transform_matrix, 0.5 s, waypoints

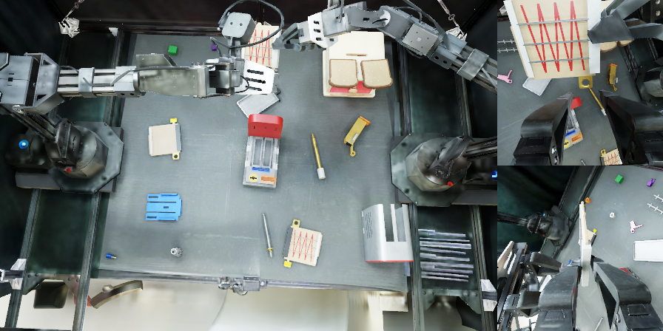R 180 -38 329, 8 85 -52, 47 -49 -73, 9. L 115 -10 301, 47 -48 -74, -32 -87 37, 31. Camera -277 1 1035, 26 2 -97, 4 -100 -1
right matrix: 0.880 0.468 0.079 0.180 0.185 -0.491 0.851 -0.038 0.437 -0.735 -0.519 0.329; gripper: 0.009
left matrix: 0.822 -0.323 0.469 0.115 -0.066 -0.872 -0.484 -0.010 0.566 0.367 -0.738 0.301; gripper: 0.031

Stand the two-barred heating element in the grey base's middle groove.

right matrix: 0.858 0.509 0.066 0.169 0.230 -0.496 0.837 -0.034 0.459 -0.703 -0.543 0.327; gripper: 0.000
left matrix: 0.793 -0.479 0.378 0.166 -0.404 -0.876 -0.263 0.092 0.457 0.056 -0.888 0.301; gripper: 0.032
